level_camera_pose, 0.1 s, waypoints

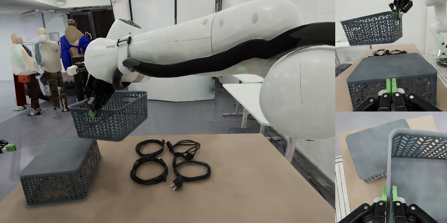R -277 238 635, -52 83 20, 28 -5 96, 4. L -640 383 649, 99 0 12, 12 0 -99, 0. Camera 554, -1 36 93, 100 3 0
R431560409448583520528495596004 L340596412599500512512500401000

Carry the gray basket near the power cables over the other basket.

R406563394444582506502494600000
